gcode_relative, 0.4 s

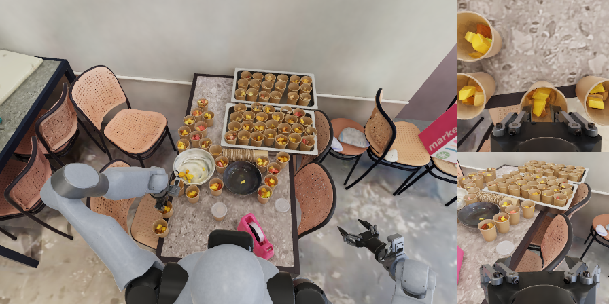R 300 -455 262, 75 29 -60, 37 -93 1, 90. L 393 315 55, 1 5 -100, -99 14 0, 29. Camera -101 6 1298, 56 2 -83, 7 -100 2

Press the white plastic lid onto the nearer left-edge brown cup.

T2 G91 G1 X-20.6 Y11.0 Z55.4 A-4.2 B-0.9 C2.8 S29.3
